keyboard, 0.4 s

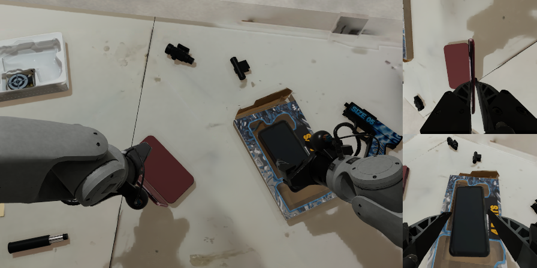R 234 804 299, -30 79 54, 88 1 48, 82. L -108 781 231, 14 97 21, -70 25 -67, 8. Camera 865, 3 92 39, 100 -4 0

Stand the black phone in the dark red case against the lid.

R> x1 L> a10 w20 e21 x8
